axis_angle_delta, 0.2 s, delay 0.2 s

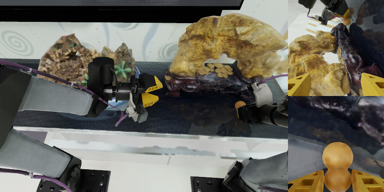R 265 -338 39, 63 17 -76, 27 -96 1, 29. L 250 -13 142, 17 -97 -18, -6 18 -98, 53. Camera -84 -4 546, 62 6 -78, 7 -100 -3

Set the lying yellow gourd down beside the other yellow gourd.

right position: -0.8 0.1 -1.8; rotation: 0.37 0.78 -0.51 2.9; gripper: 2.4
left position: 0.0 0.0 0.0; rotation: 0.34 -0.58 0.74 0.1; gripper: 5.4
